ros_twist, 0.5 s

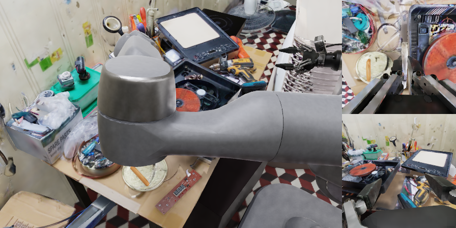R 272 -329 222, 96 20 -22, 21 -98 4, 88. L 549 114 150, 14 -15 -98, -14 -98 13, 12. Camera 133 566 833, 37 -55 -74, -83 -56 0

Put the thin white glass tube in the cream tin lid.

right_twist: {linear: {x: 0.000, y: 0.000, z: 0.000}, angular: {x: 0.00, y: 0.00, z: 0.00}}
right_gripper: {position: 0.088}
left_twist: {linear: {x: -0.057, y: 0.092, z: -0.084}, angular: {x: 0.00, y: 0.00, z: 0.00}}
left_gripper: {position: 0.000}
